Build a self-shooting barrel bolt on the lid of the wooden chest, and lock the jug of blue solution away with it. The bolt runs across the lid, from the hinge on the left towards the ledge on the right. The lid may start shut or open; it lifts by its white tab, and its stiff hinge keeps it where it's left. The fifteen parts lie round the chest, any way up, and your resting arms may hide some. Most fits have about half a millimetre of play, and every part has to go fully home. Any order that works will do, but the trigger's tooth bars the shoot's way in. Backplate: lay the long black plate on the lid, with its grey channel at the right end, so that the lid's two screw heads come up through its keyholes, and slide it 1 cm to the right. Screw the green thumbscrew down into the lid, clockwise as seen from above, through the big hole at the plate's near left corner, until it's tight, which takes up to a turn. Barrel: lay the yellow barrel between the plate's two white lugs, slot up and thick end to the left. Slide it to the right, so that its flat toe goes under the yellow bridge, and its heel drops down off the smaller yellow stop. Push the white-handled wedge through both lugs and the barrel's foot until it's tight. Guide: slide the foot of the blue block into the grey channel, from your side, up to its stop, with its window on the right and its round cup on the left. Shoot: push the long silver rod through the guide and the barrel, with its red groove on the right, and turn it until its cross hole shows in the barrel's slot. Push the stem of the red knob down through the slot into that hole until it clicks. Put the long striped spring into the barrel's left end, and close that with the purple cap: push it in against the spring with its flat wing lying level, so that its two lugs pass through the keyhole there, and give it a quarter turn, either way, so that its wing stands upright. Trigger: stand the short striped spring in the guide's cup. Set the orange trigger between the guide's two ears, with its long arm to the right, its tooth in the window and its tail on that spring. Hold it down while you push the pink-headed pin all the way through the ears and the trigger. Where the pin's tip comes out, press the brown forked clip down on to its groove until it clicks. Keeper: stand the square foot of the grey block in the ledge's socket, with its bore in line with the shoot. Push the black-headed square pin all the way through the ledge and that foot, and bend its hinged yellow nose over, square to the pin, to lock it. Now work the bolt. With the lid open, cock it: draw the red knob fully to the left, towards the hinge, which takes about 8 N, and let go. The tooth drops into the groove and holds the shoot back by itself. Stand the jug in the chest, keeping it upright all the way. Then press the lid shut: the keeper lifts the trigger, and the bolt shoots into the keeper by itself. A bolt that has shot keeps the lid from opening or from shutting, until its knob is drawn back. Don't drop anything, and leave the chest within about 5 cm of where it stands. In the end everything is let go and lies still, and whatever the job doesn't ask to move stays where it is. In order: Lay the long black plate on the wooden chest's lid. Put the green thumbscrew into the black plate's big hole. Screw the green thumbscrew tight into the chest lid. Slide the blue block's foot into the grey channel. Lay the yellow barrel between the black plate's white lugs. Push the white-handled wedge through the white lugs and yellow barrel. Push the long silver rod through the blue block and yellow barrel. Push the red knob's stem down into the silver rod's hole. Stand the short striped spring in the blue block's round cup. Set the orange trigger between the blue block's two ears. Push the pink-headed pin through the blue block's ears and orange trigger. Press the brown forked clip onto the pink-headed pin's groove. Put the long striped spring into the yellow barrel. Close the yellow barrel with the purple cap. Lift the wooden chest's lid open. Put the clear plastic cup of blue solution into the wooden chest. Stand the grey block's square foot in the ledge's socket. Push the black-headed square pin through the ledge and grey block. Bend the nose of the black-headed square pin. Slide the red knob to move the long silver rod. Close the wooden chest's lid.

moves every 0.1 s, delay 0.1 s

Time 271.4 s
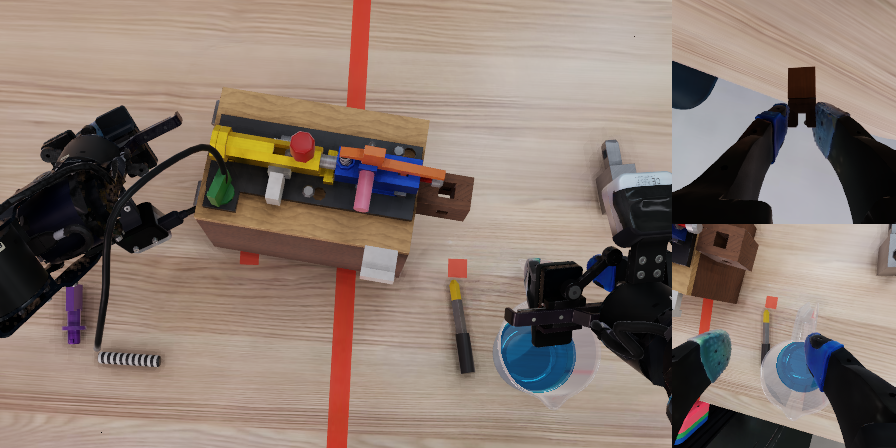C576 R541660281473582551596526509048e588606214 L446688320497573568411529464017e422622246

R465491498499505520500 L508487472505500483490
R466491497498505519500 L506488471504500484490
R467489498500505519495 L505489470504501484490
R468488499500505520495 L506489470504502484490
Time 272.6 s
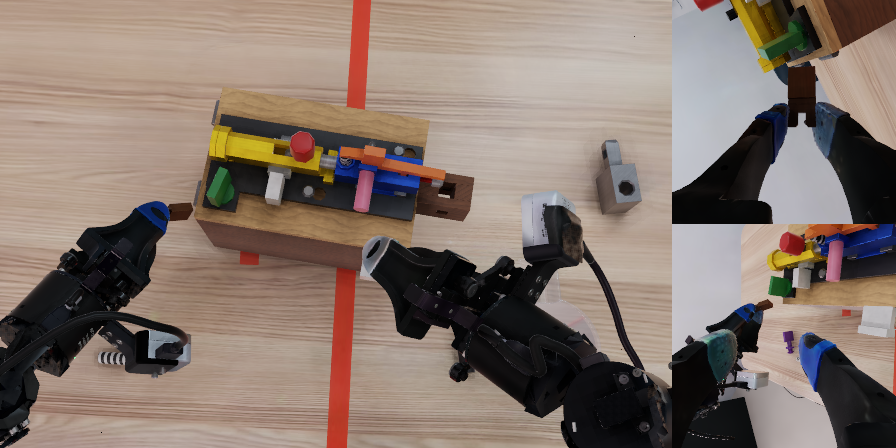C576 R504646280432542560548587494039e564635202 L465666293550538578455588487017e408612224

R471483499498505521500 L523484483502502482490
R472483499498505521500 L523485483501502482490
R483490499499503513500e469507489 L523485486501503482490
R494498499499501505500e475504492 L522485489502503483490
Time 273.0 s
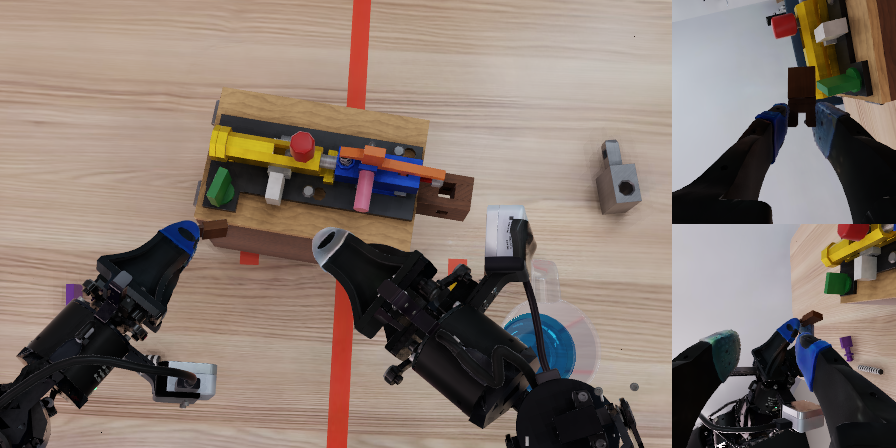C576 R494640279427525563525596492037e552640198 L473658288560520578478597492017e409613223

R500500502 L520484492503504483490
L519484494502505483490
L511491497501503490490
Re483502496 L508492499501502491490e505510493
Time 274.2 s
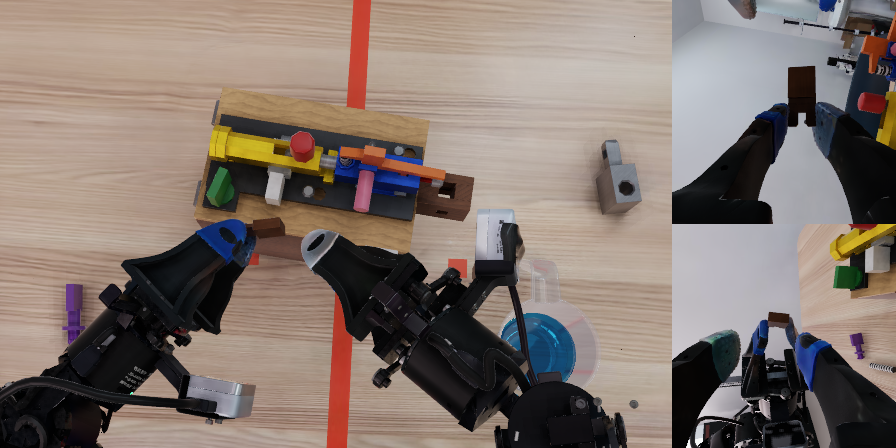C576 R494640280427524564524597491037e541641195 L484642286570484570520598502017e413621220

L502500498498501495490
hold
Le504505493
Le504505493
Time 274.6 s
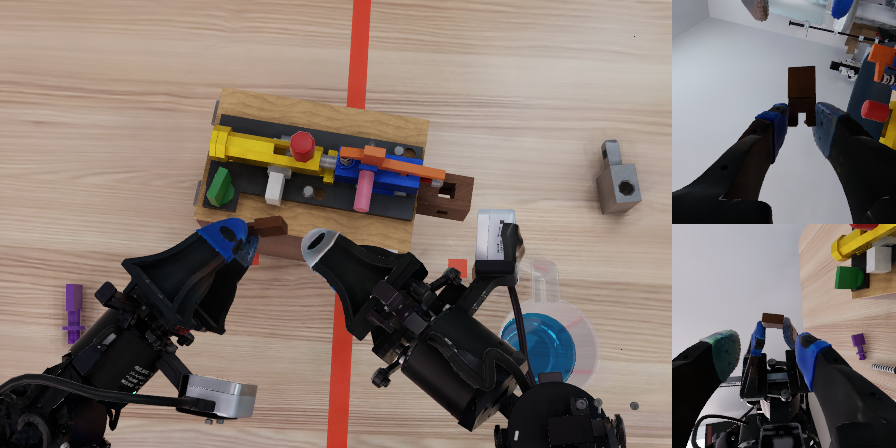C576 R494640280427524564524597491037e540641195 L484642285571482569524597501017e414623218

L499502499
L500502499
hold
hold
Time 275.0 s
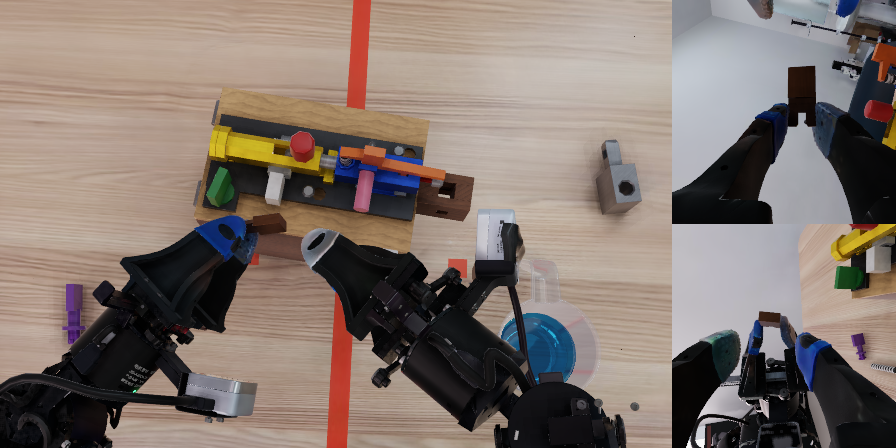C576 R494640280427524564524597491037e540641195 L484642285570482569524597500017e415624217

hold
hold
hold
R495501505498501500500
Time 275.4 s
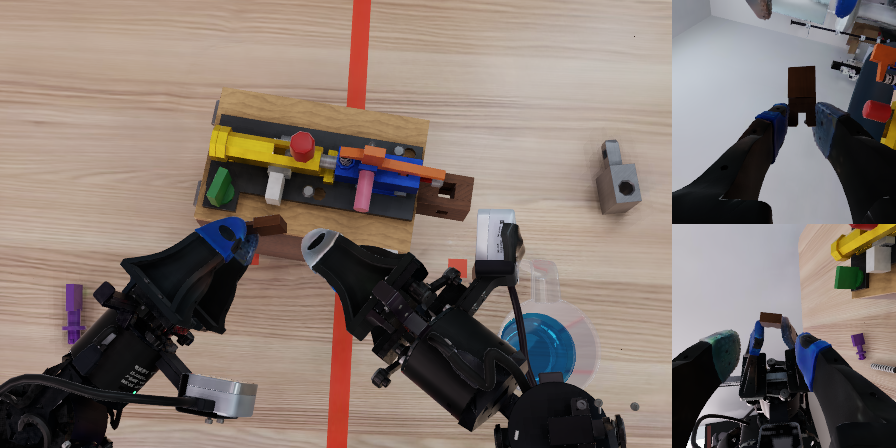C576 R494640280427524564524597491037e539641196 L484643285570482569524597500017e415624217

R491502509497502500500
R492498508
R493498508500501500494
R493500509499501500494
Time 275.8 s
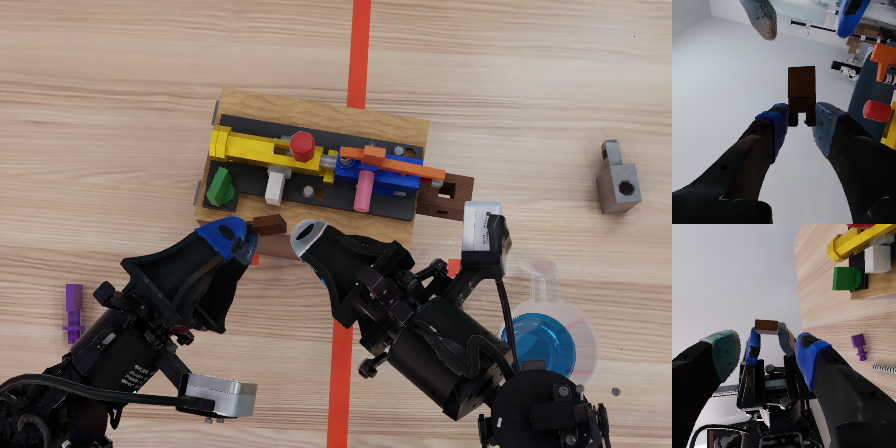C576 R492641282429527565525596487034e537642198 L484643285570482569524597500017e415624217

R492500508
R495498506
R496499505
R495500506
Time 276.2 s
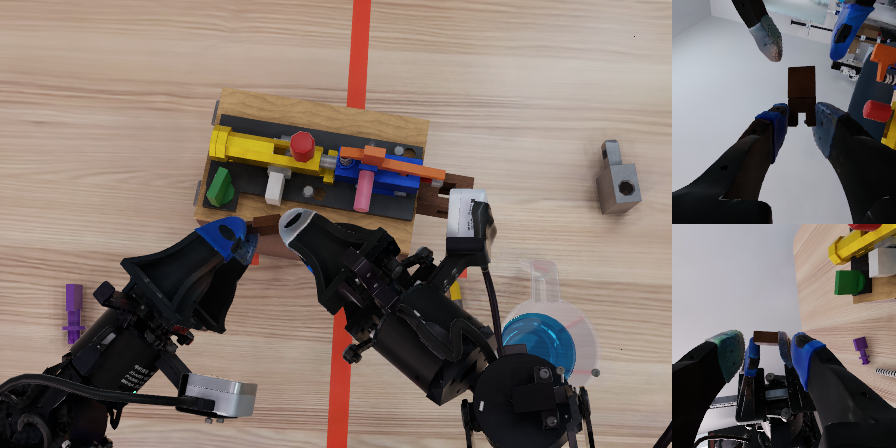C576 R490642284428527564524596486031e536643200 L484643285570482569524597500017e415624217

R494501506
R494500506e504502508
R496499505e505502507
R498500502501500499469
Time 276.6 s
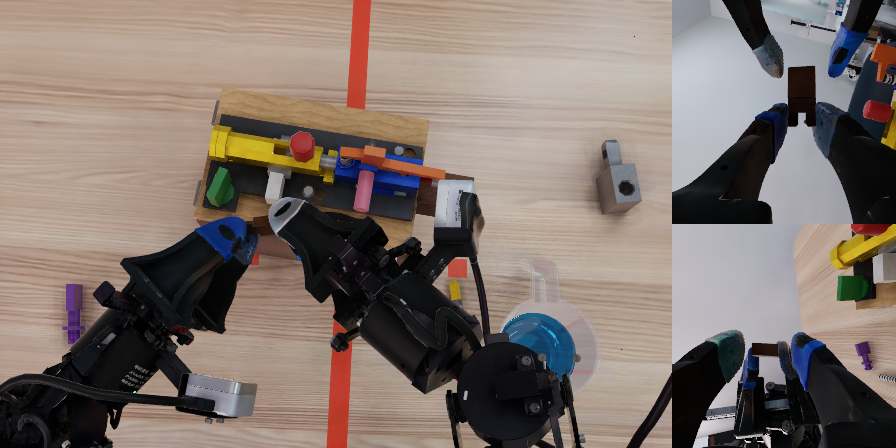C576 R488642286429527565524596486031e536643202 L484643285570482569524597500017e415624217

R500500501500500499469
R500500500500500499483
R500500500500500499484
R500500500500499499484
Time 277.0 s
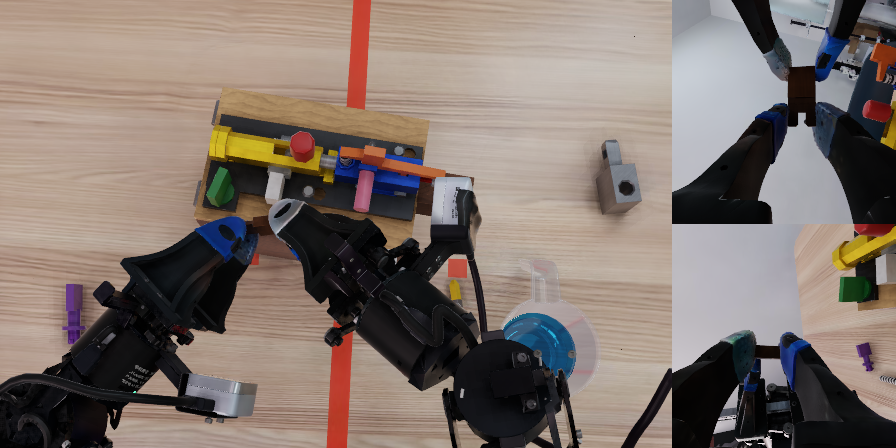C576 R488642286429527565524596486016e536643202 L484643285570483569524597500017e415624217

hold
hold
hold
hold
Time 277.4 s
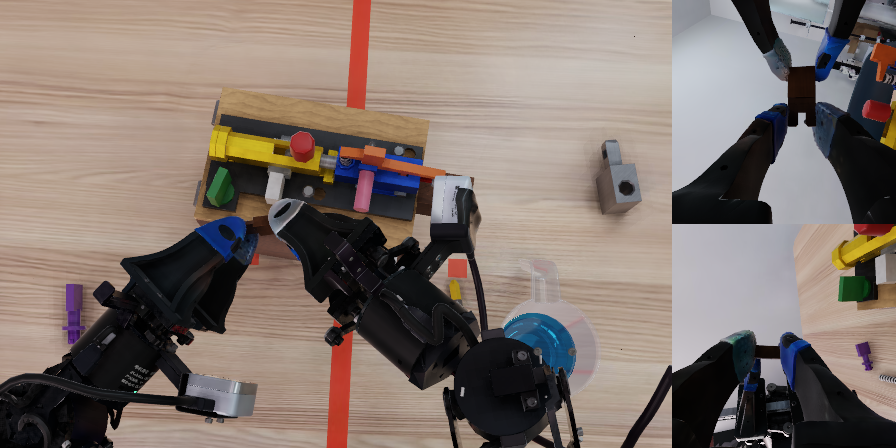C576 R488642286429527565524596486016e537643203 L484643285570482569525597500017e415624217

hold
L500500500501500500514
L500500500501500500511
L500501500500499500508
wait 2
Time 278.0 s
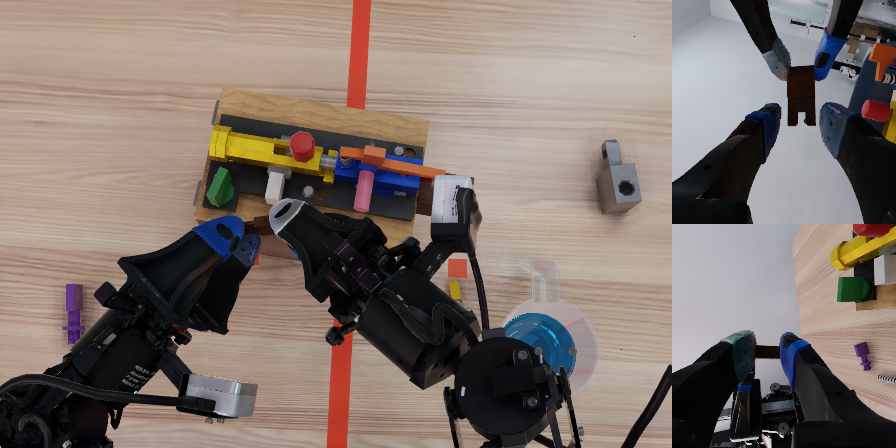C576 R488642287429527565525596486016e537643203 L484643285570482569524597500027e415624216

hold
L494501494
L490502489
L489506488
L493505493e502500486
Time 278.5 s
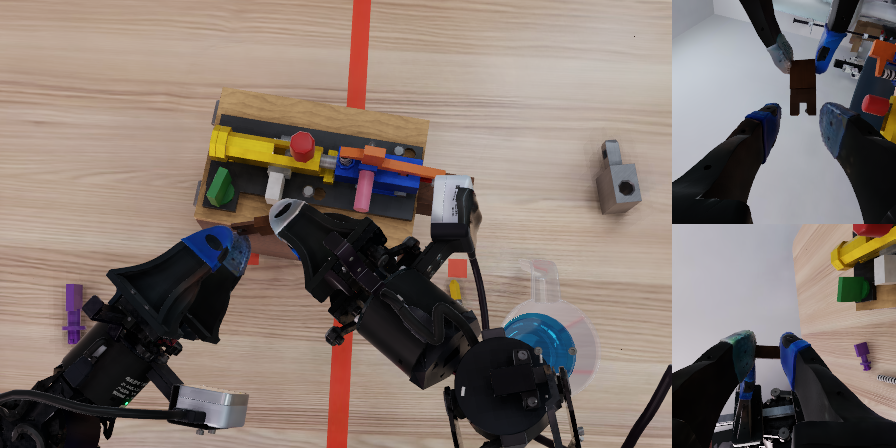C576 R488642287429527565525596486016e537643203 L481643282570482569524597501027e414623215

L494504494
L494503493
L494503493
L494503494e504501487
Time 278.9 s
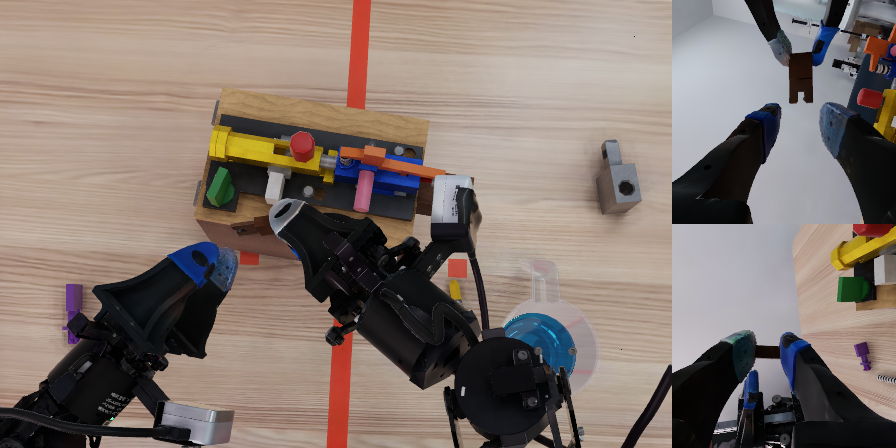C576 R488642287429527565525596486016e537643203 L479644280570482569524597501027e415622210

L494503494e505502486
L495504494
L496504496
L498503498
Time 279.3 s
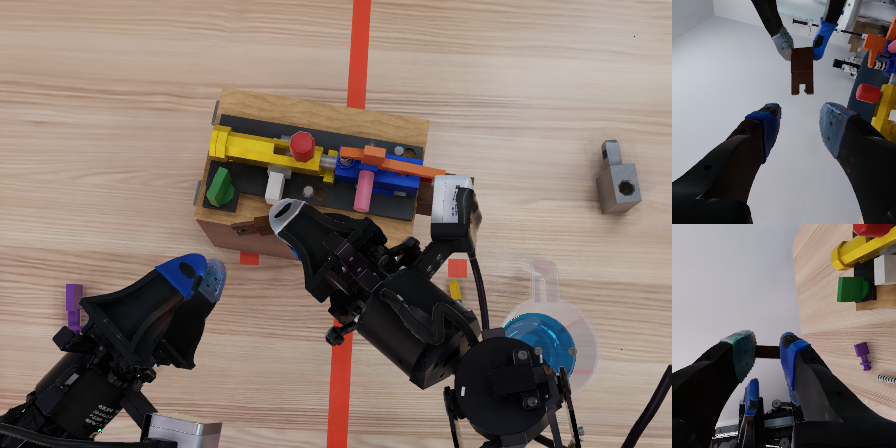C576 R488642287429527565525596486016e537643203 L478644278570482569525597500027e416622207

L499501499e504502494
Le504502494
hold
hold
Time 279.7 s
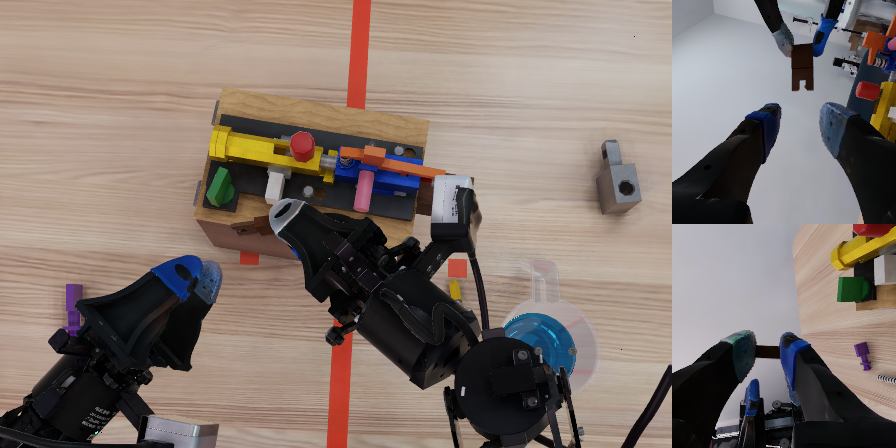C576 R488642287429527565525596486016e537644203 L477644278569482570525597501027e416623205

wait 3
R500502504502498493490 L506509495493498499505
R500504509504496486490 L513517491487496498505
R500503512506495483490 L516521490486495497520
R500504512506495483490 L515524492487495496518e524515478
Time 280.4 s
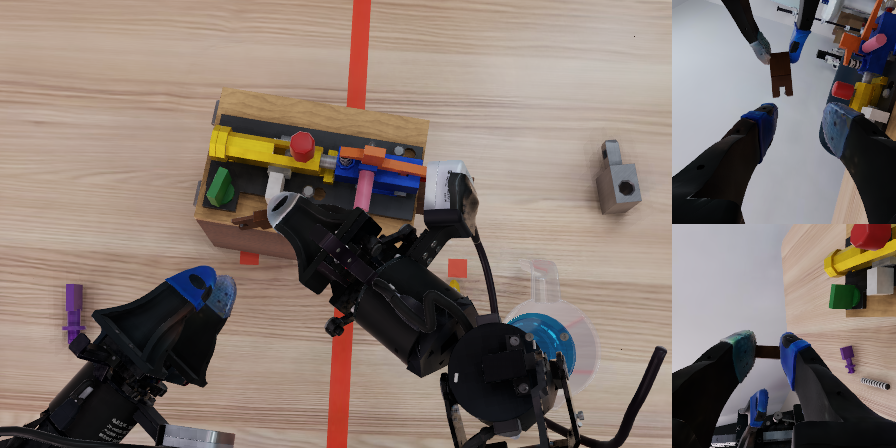C576 R488643289431536563539592491016e539644209 L480651276566492575525596488039e419625202

R500505511506496483490 L515521496488495496529e527517479
R501506510505496482490 L514518500489493495521
R504508509504497483490 L515514502489493496530
R506508510504498483490 L517513502489494497521
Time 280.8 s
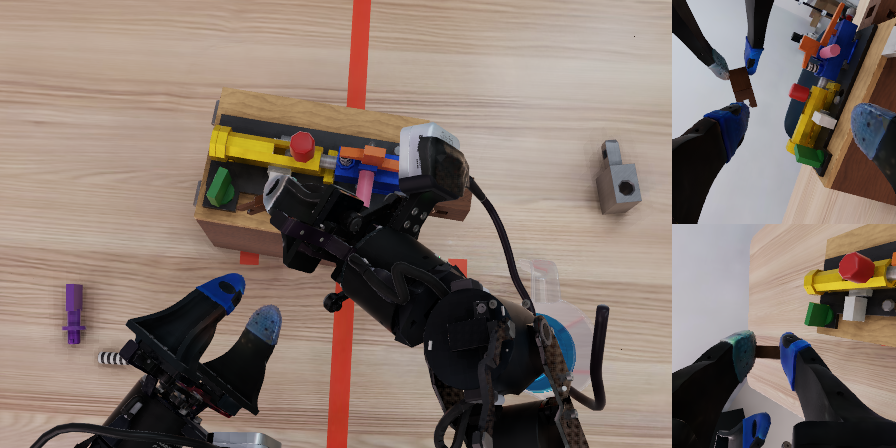C576 R488646293437547562560580499016e544644218 L486659275560504580531591473076e427630197

R509509509503500483490 L514511506488494496518
R511507510503500484490 L511511510486494495509
R513506511503501484490e497498512 L505503509493496496505
R514504513504501484490e493499510 L503496506
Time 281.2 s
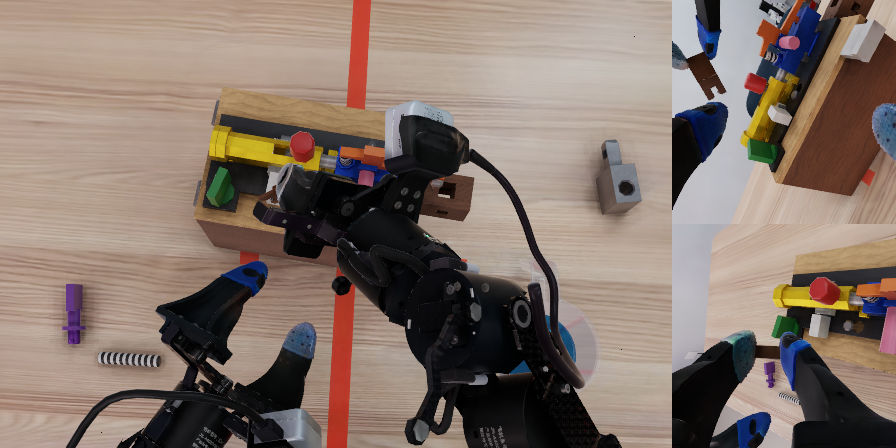C576 R493650296451560564578562501016e547643225 L490665276555516582536584460094e431632196

R509499513504501486490 L501497503
R508495516505500485490 L501497502
R507493518506500484490 L501498502
R506491520507500484490 L501498502
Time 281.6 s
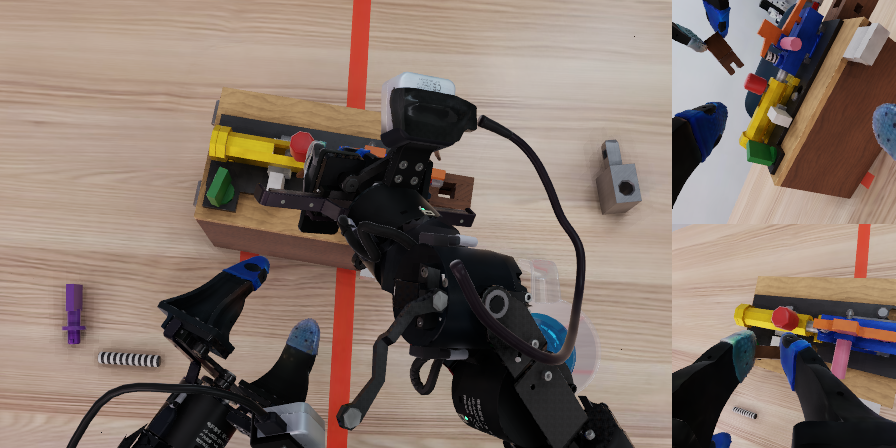C576 R498649302466565568590543503016e545641231 L491665276555516582536584460094e432633196

R505492518506500484490 L500498502
R506495517506502484490e487496515
R508501513503504484490e484498509
R507507508499505486490
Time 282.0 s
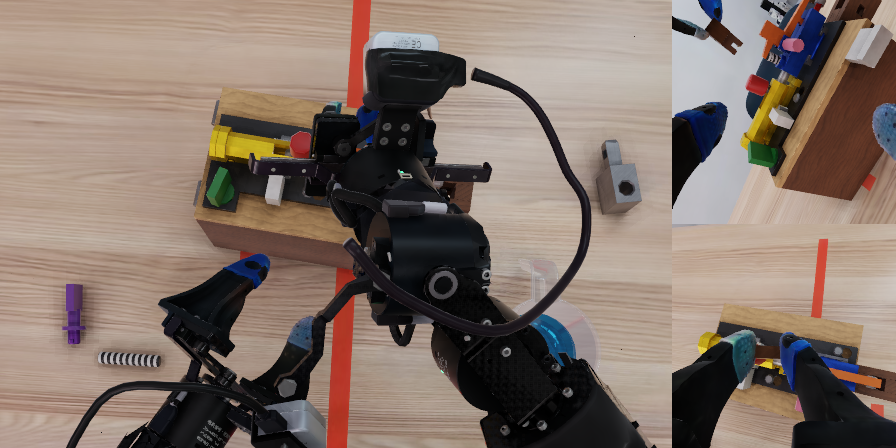C576 R502648309485567573598520502016e543639238 L491664277555515582536584460094e432633196

R508509503498506489490
R508509501498506491490
R506509499497505493490e484504493
R502505499498503497490e482505491
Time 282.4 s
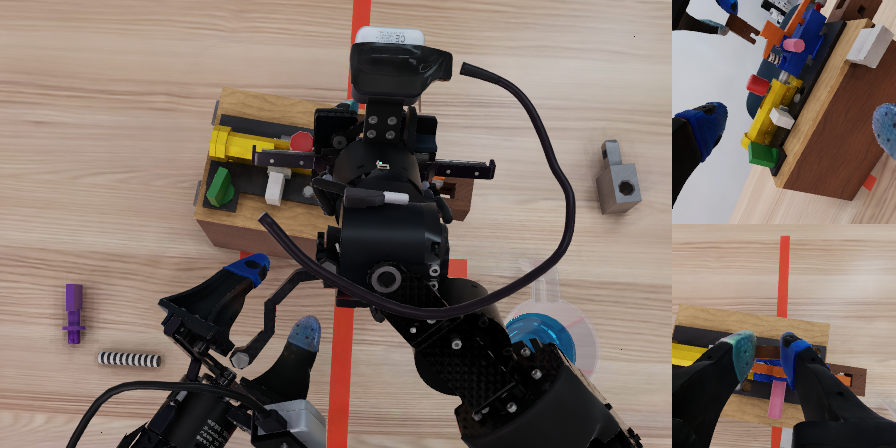C576 R507650310502570572600504494016e539639239 L491664277555515582537584461094e432633196

R499507497498502500490
R499510496
R501510497498501498490e488505488
R502510497e486505487
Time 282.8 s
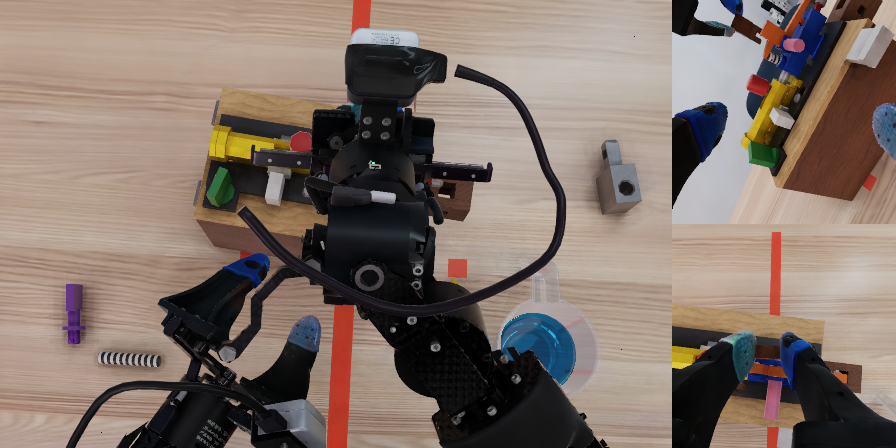C576 R507653310505571571600501492016e535640237 L491664277555515582537584461094e432633196

R499511496498502500490
R499509497
R499504499
R499502499
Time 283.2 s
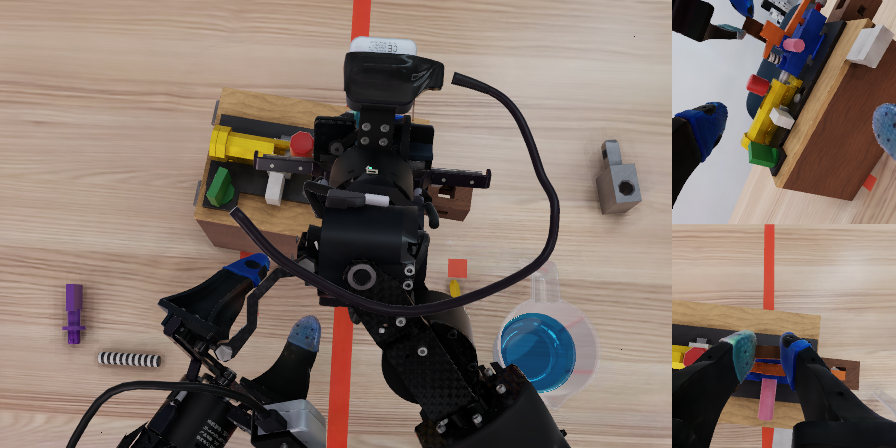C576 R507655309506572569600501491016e533641234 L491664277555515582537584461094e432633196

R499502499
R499501499
R499501499
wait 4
R501501500
R502502501501501500490
R502503501
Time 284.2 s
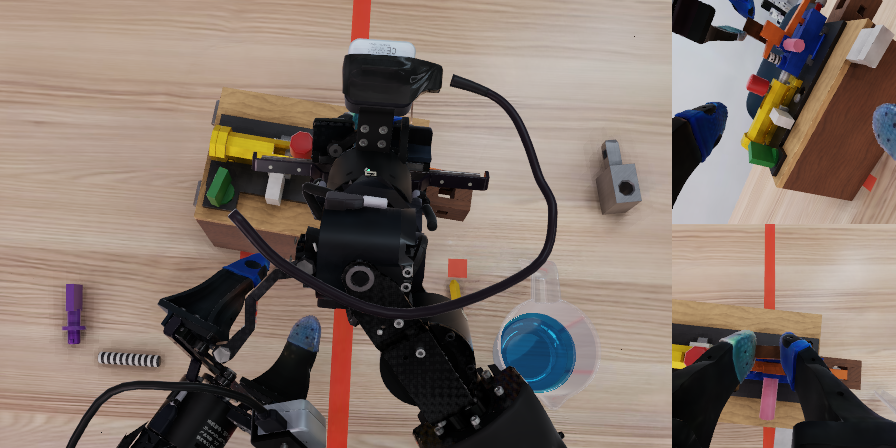C576 R507655309506571570599501490016e532641234 L491664277555515582537584461094e432633196

R502504500
R501504500e494501494
R501504499e493502494
R498504497
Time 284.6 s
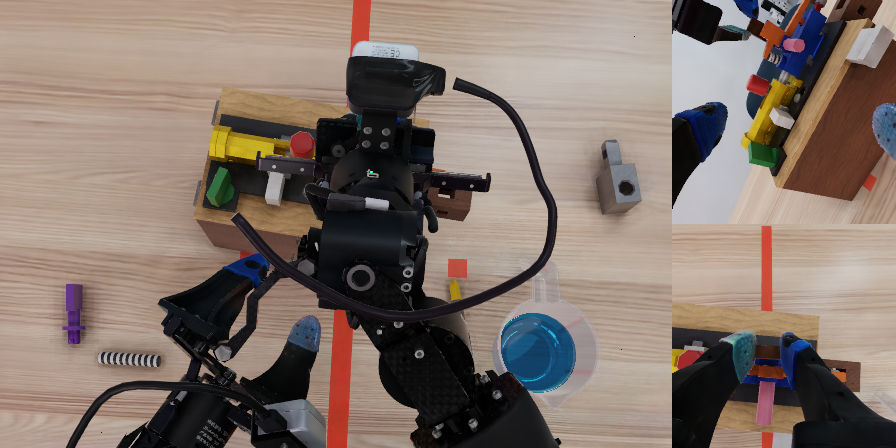C576 R508657309507571570599501489016e531642232 L491664277555515582537584461094e432633196

R498502498
R499503498
R499504498
R500505499
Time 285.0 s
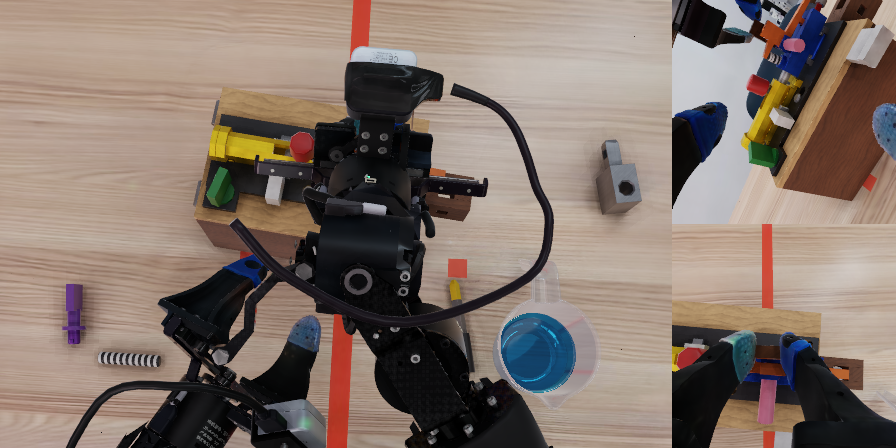C576 R507657309507571571599501489016e531642231 L491664277555515582537584461094e432633196

R501505499
R501504499
R500503499
R500502499
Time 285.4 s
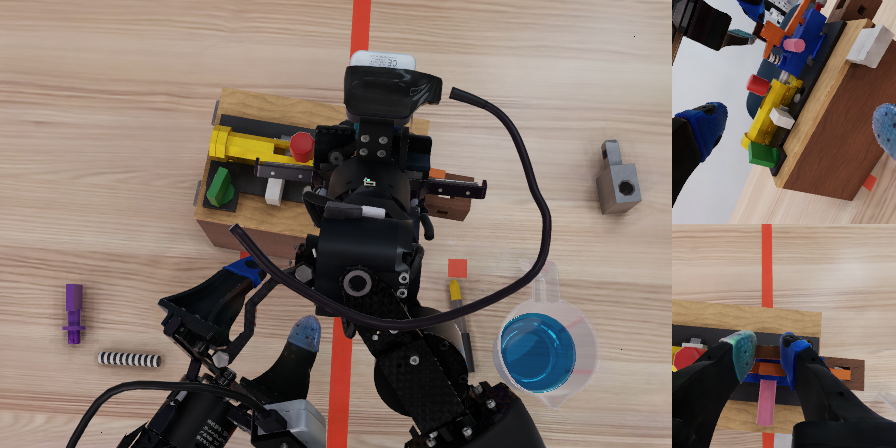C576 R507658309507570571599501489016e531642231 L491664277555515582537584461094e432633196

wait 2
R501504500
R501507500
R501507499
R501509497498500501490
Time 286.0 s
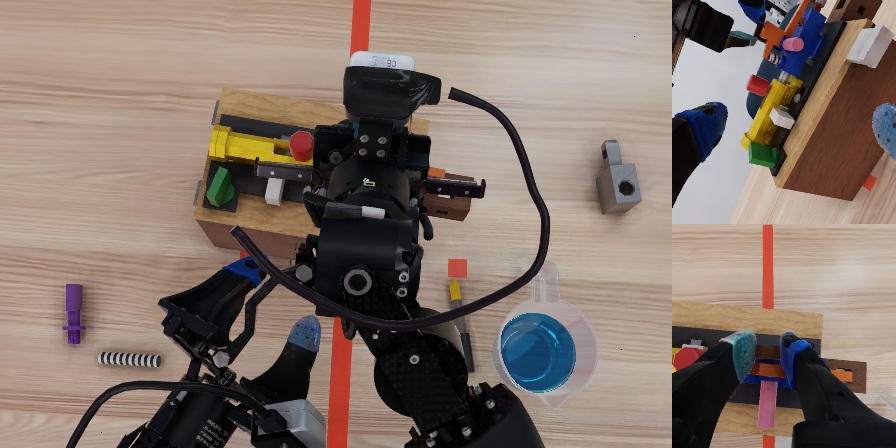C576 R507658309507570572599501489016e531642230 L491664277555515582537584461094e432633196

R502512494497500501490
R503511490495500500490
R504513486494499500490
R503515488494499500490
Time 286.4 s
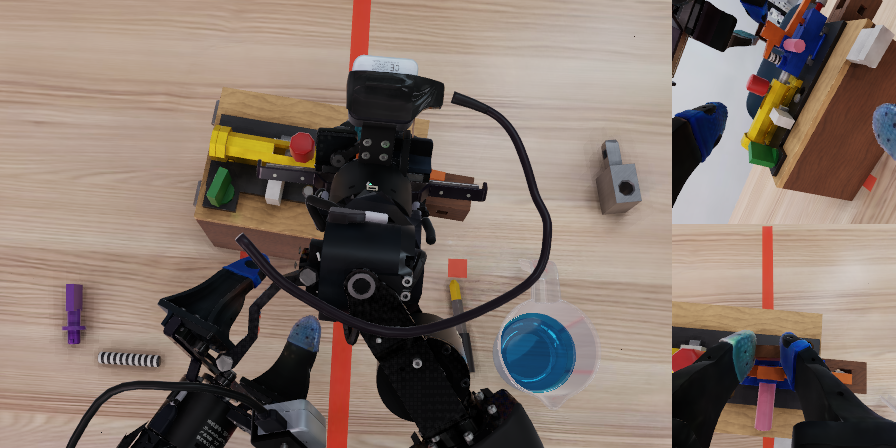C576 R508659309506569572599503489016e531643229 L491664277555515582537584461094e432633196

R503515490494500499490
R503514490494500499490
R503514490493500499490
R503514490493500499490
R503514490493500499490
R503514490493500499490
R503514490493500499490
R503514490493500499490
R503514492494500500490
R503514493494501500490
R502514493494500500490
R502514493494500500490
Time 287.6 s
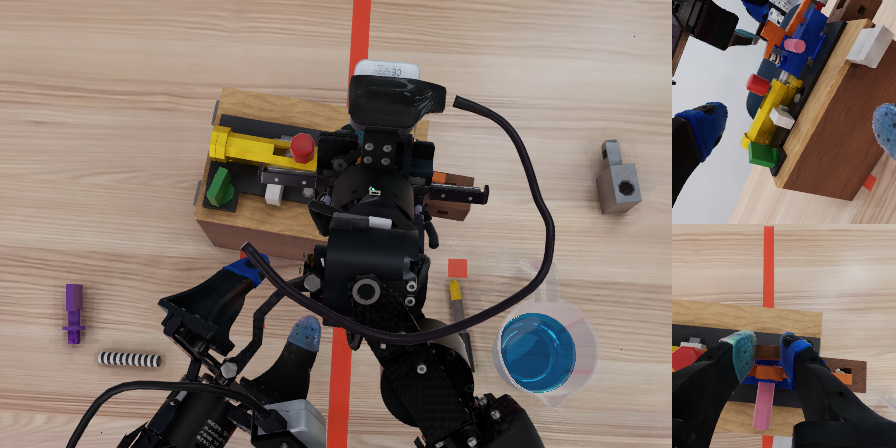C576 R508659309506569573599503490016e531643229 L491664277555515582537584461094e432633196

R501514494494500499490
R501514494494500499490
R501514494494500500490
R501510494495500500490
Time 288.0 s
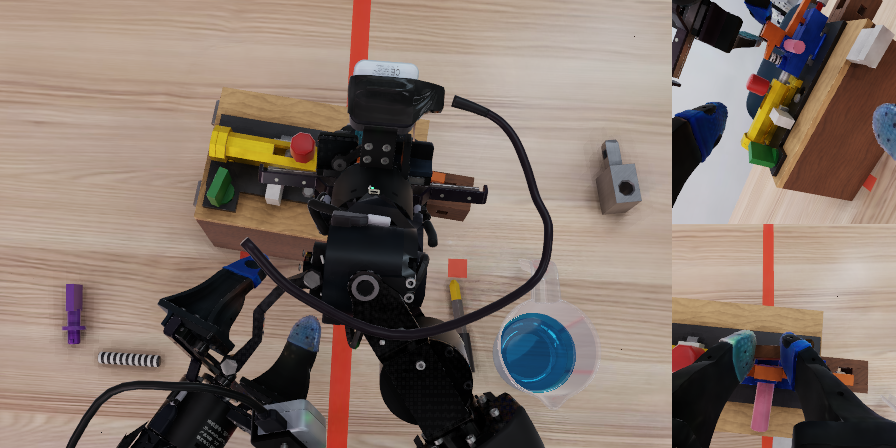C576 R508660309506569572599502490016e531643229 L491664277555515582537584461094e432633196

R501510494495500500490
R501510494495500500490
R501510494495500500490
R501509494495500500490
R501509494495500500490
R501509494495500500490
R501510494496500500490
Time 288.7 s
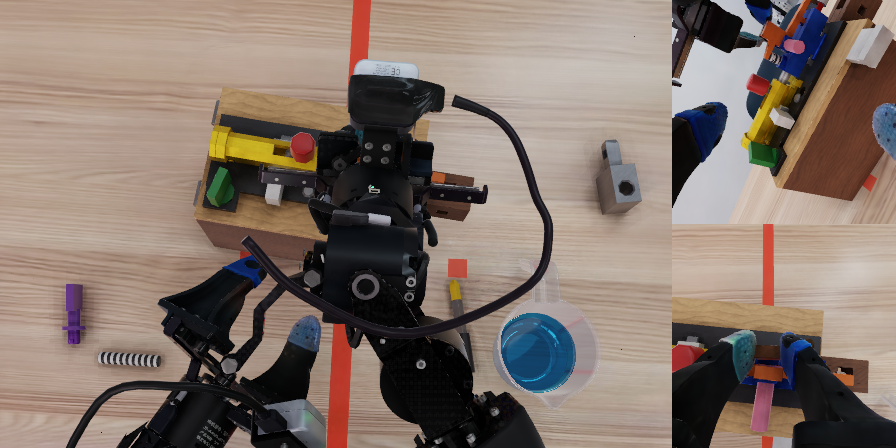C576 R508660309506570572599502490016e531643229 L491664277555515582537584461094e432633196

R501509494496500500490
R502507495496500500490
R503505496496500499490
R503504496495501499490
R504503496496501499490
R503502497496500500490
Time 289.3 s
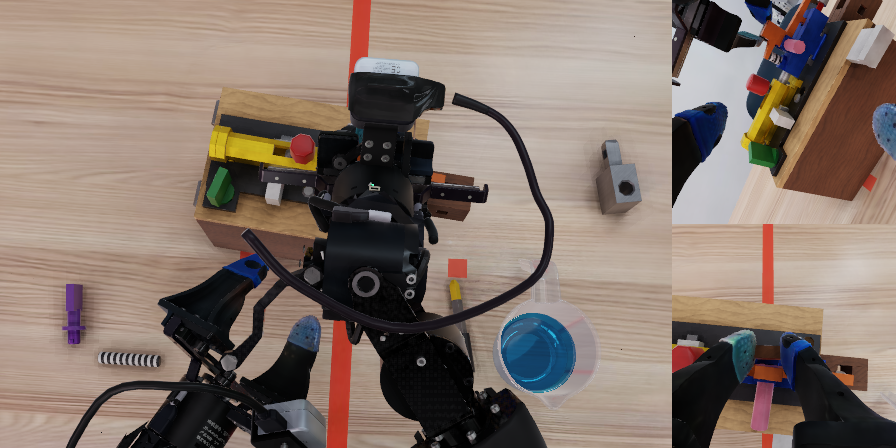C576 R508660308506571570599502490016e531643230 L491664277555515582537584461094e432633196

R503501497496500500490
R504501498
R503501498
R503501498
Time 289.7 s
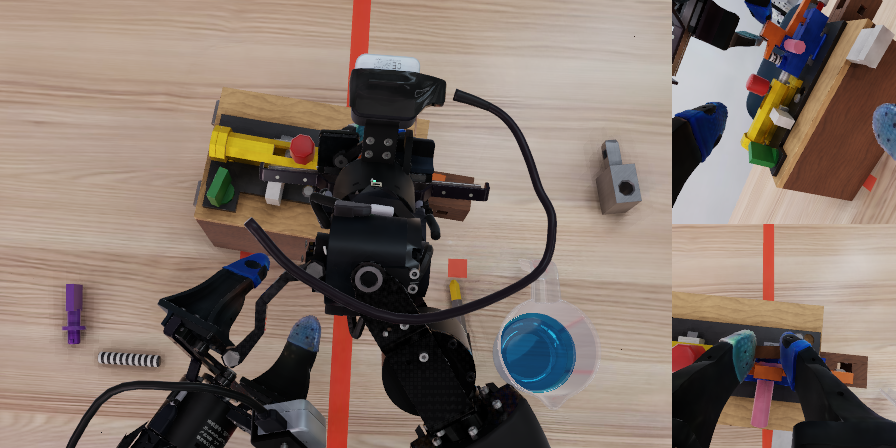C576 R508660308505573569599503490016e531642231 L491664277555515582537584461094e432633196

R503501498
R503501498
R503501498
R503501498
R503501498
R503501500
R502501501
R502501503
R502501504
R502501505
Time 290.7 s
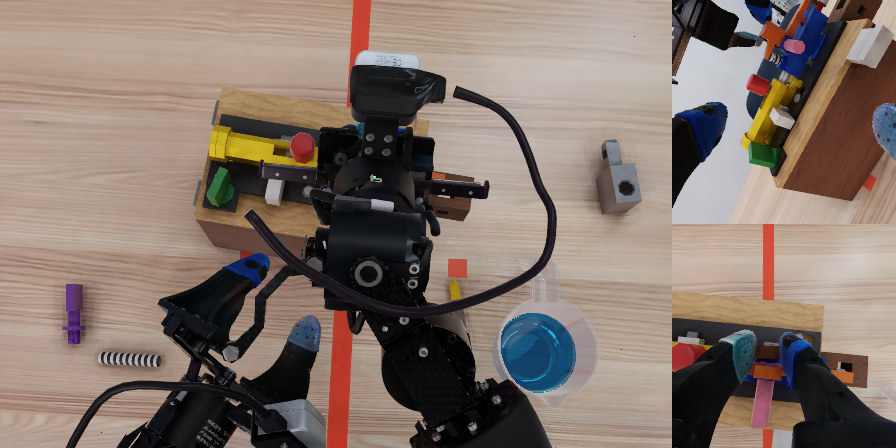C576 R508660309505574567599503490016e531642231 L491664277555515582537584461094e432633196

R503500505
R503500504
R503500504
R503500503
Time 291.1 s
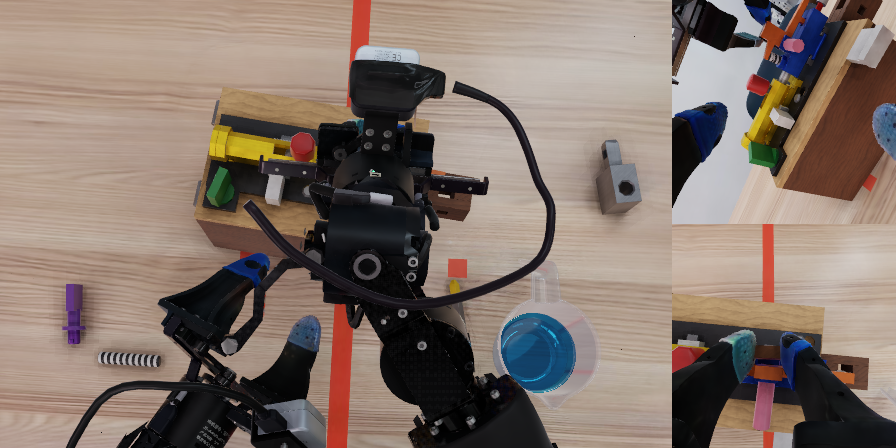C576 R508660309505574567599502490016e531642232 L491664277555515582537584461094e432633196

R503500503
R503500503
R503500503
R503500503
R503500502
R503499501
R503498500
R503498500501500499514
R502499500501500499508
R502499500501500499505
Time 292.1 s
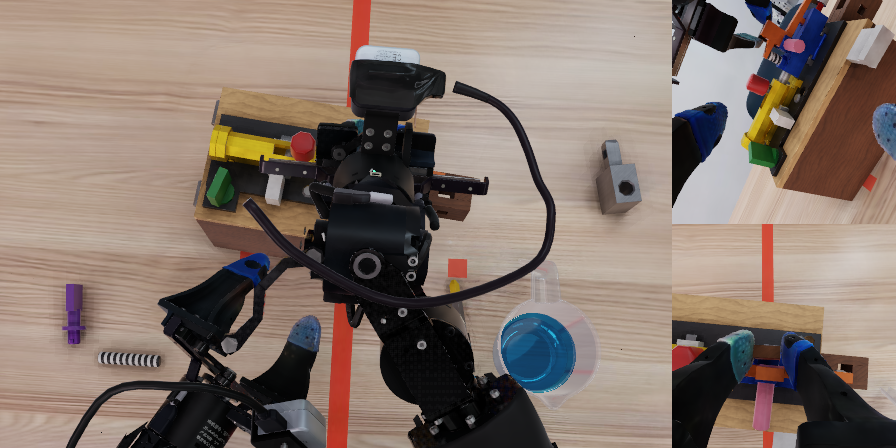C576 R508661309506575566599502489025e531642232 L491664277555515582537584461094e432633196

R501497502
R502496502
R501496502
R501497502
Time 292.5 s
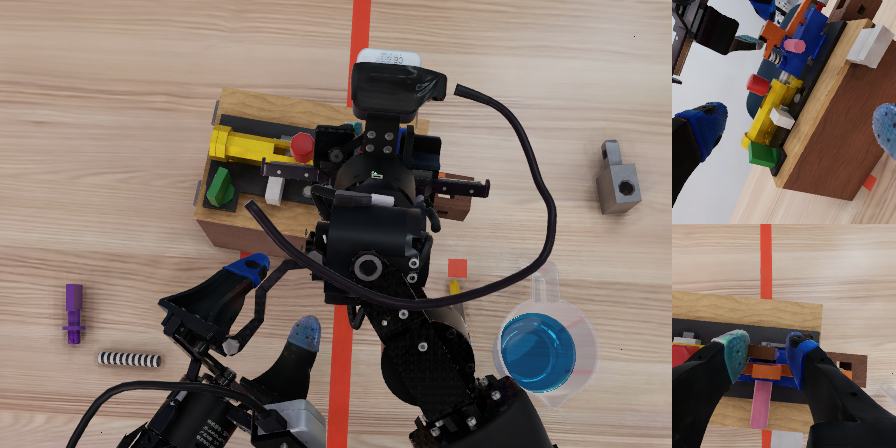C576 R508661309506574567599502489024e531642232 L491664277555515582537584461094e432633196

R500499501
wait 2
R498489495502500501500
R496480490504500501500
R496487485502497502500
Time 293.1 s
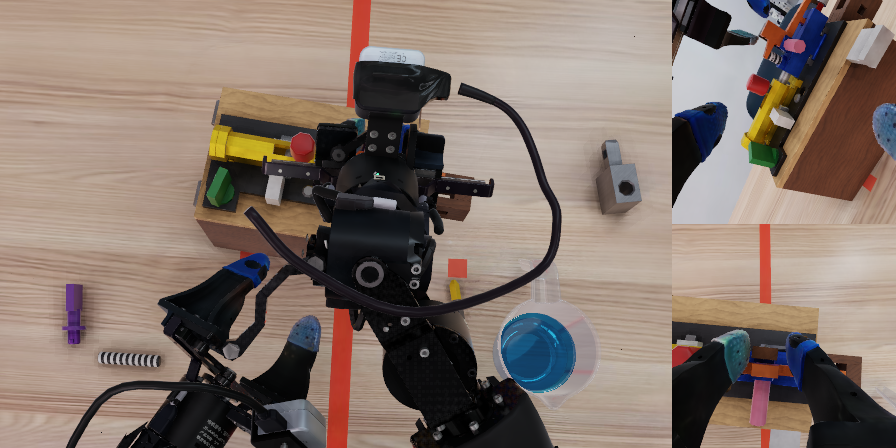C576 R508656308506571570599502489024e532642230 L491664277555515582537584461094e432633196

R497499483499494503500
R504514481497494504494
R508523481496494505494
R512523485499495506487
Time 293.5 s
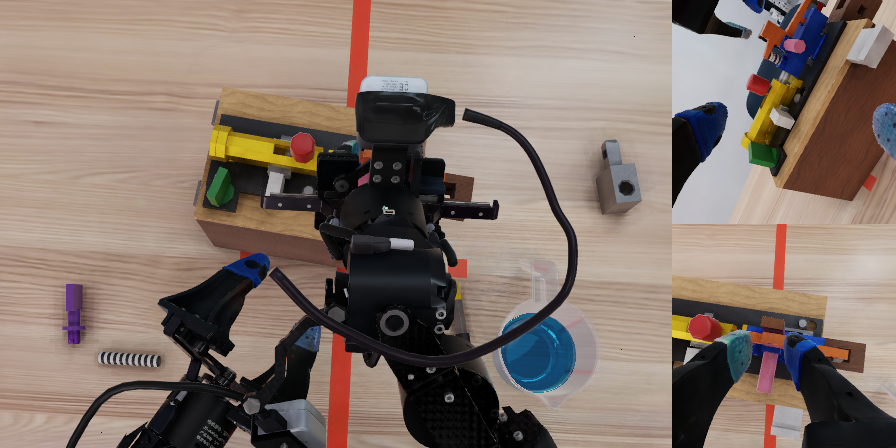C576 R508658301495572569600508498019e536644225 L491664277555515582537584461094e432633196

R513517489502497507490
R510513491502496508486
R506510493502495509491
R504513493502495510500
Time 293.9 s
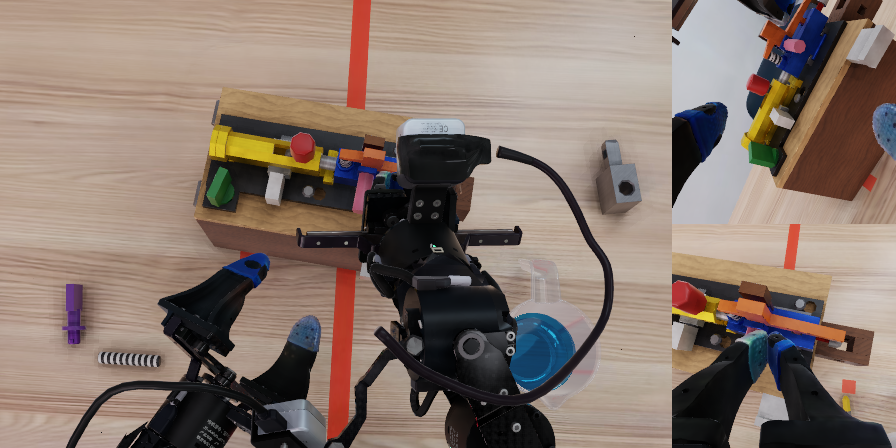C576 R510662299481567572598521507000e541644216 L491664277555515582537584461094e432633196

R502518491501495511500
R503516492498498507500
R503516492498500505500
R499512494501498506500
